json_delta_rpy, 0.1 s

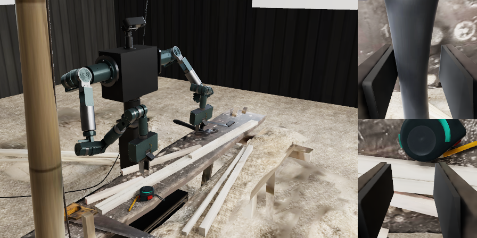R 425 -412 122, -2 2 -100, 1 -100 -2, 28. L 311 269 61, -20 17 -97, -27 -96 -11, 29. Camera 1331 -1483 870, -52 78 -34, 83 56 0

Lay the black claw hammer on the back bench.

{"left": {"position": {"x": 10.5, "y": 7.1, "z": 17.7}, "rotation": {"roll": -0.1, "pitch": 0.3, "yaw": -4.2}, "grip": 0.00}}
